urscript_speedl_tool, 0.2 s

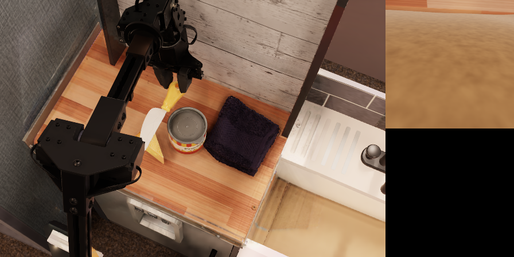R -27 766 396, 11 97 -21, 91 -18 -36, 22. Camera 866, 0 93 38, 100 0 0

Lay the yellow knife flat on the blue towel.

speedl(in_tool([0.017, 0.115, 0.015, -0.07, 0.06, -0.35]), a=5)
rq_move(255)
